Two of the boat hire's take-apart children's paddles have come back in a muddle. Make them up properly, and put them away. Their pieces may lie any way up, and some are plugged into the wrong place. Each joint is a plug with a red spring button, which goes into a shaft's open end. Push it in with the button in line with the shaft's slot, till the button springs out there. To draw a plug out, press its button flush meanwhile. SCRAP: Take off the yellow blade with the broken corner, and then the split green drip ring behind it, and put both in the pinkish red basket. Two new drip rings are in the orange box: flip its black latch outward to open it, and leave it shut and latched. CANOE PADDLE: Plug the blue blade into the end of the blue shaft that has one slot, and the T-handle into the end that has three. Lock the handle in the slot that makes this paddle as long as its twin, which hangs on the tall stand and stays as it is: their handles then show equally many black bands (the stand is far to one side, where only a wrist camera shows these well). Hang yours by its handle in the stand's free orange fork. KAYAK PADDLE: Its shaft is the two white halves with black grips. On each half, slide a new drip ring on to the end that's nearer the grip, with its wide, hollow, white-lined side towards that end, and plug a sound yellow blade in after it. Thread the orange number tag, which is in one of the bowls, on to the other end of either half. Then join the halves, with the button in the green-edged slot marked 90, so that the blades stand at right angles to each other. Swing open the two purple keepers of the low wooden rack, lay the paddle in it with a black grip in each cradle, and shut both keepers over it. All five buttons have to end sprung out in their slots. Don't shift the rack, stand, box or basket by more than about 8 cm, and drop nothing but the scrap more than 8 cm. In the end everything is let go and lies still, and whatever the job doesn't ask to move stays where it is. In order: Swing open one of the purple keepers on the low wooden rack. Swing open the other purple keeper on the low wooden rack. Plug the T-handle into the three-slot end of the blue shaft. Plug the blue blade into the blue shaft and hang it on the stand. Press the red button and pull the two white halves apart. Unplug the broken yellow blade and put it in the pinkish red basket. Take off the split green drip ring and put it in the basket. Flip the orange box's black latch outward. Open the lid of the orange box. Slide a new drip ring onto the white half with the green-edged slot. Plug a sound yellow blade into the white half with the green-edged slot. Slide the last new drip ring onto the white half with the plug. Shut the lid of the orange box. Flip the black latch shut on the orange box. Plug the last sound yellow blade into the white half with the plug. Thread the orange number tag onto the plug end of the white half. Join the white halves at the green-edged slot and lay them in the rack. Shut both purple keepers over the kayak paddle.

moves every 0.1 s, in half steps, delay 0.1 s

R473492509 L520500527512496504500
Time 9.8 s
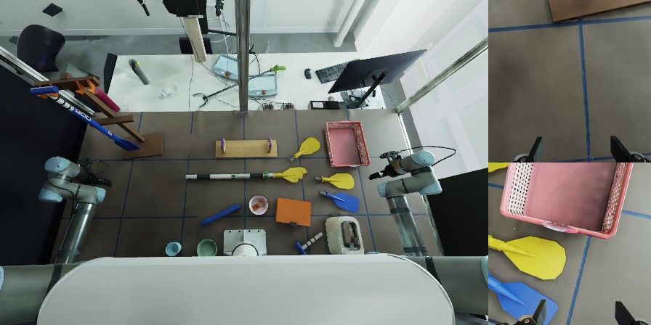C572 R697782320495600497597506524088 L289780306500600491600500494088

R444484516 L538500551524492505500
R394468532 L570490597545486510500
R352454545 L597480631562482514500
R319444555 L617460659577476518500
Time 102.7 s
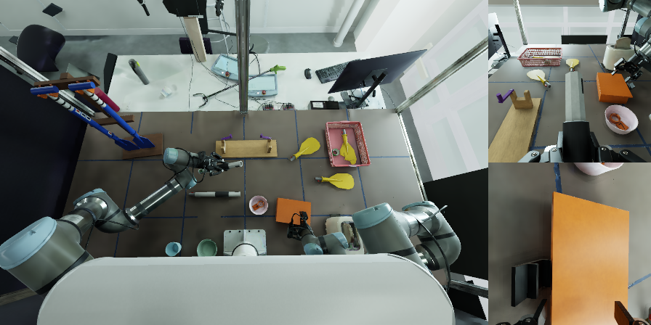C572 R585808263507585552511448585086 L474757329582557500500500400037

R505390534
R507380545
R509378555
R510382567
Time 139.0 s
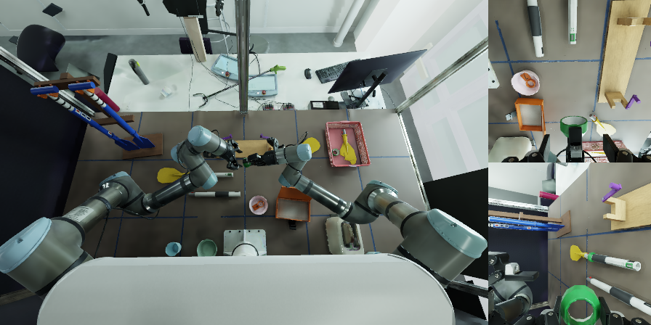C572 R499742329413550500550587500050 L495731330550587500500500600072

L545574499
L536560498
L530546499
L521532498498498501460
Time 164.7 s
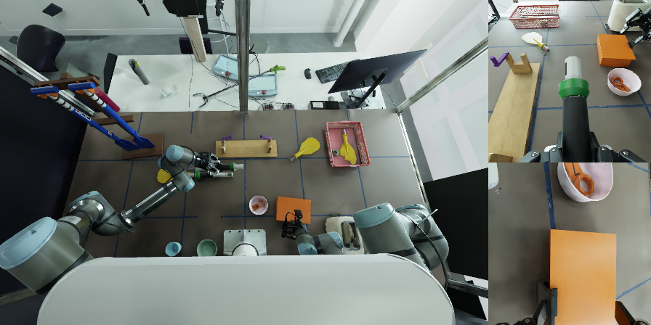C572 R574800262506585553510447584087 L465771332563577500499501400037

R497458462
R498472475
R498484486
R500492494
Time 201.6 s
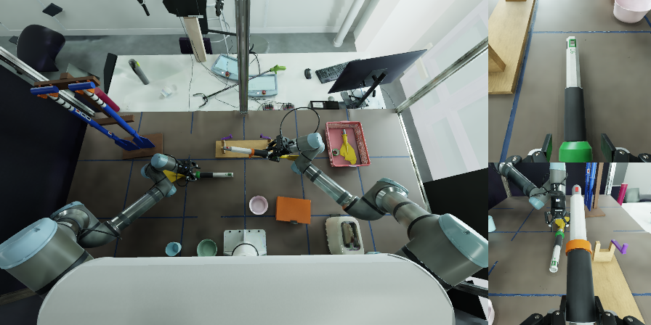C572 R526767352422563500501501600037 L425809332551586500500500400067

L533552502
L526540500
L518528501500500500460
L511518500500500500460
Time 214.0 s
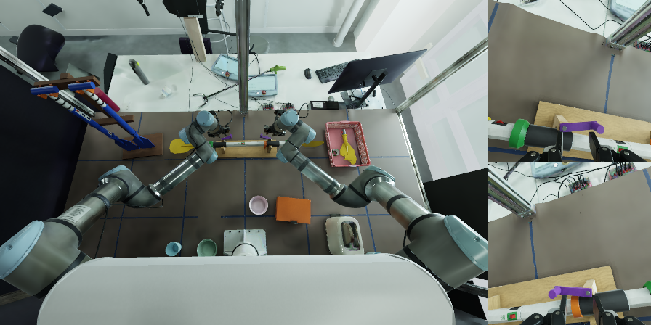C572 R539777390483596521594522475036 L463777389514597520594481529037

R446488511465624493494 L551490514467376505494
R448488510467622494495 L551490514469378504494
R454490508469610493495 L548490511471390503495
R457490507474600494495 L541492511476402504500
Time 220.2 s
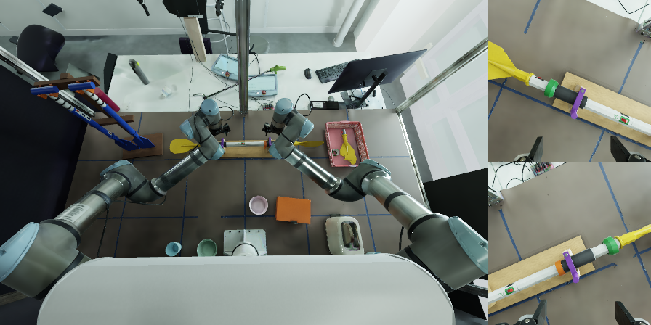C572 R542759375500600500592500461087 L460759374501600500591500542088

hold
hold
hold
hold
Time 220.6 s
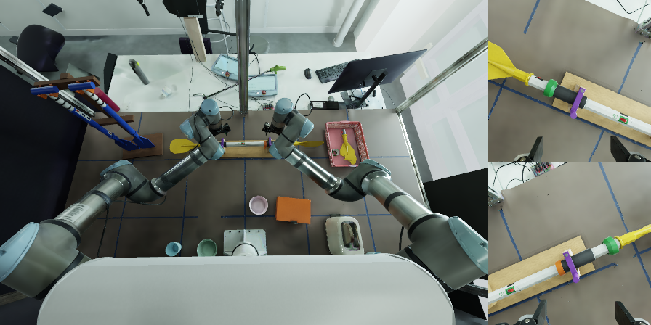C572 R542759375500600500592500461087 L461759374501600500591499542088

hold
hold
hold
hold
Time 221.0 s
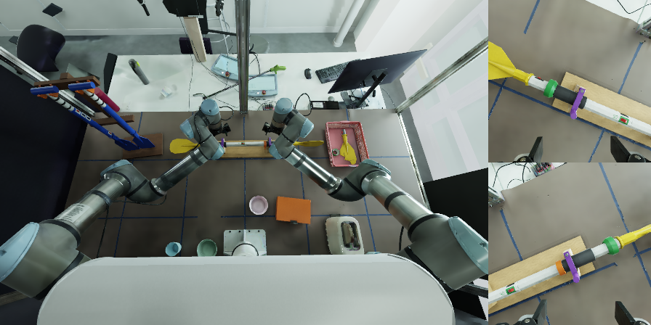C572 R542759375500600500592500461087 L460759374501600500591499542088

hold
hold
hold
hold
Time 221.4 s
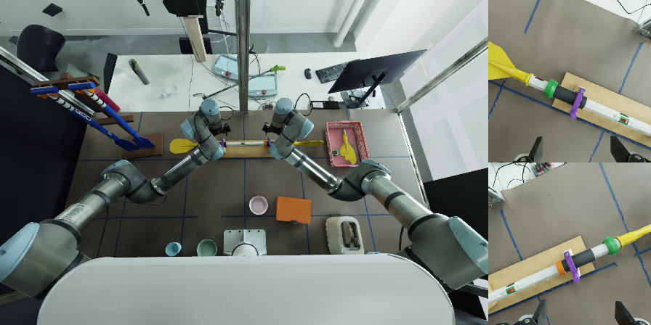C572 R542759375500600500592500461087 L460759374501600500591500542088

done
